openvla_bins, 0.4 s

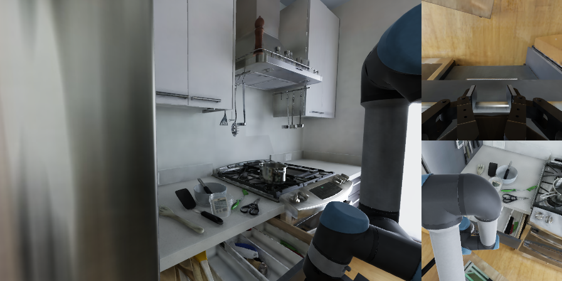R 250 436 442, -14 95 27, -82 4 -57, 43. Camera 379, 0 -100 -7

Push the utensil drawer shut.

118 127 143 134 127 133 131
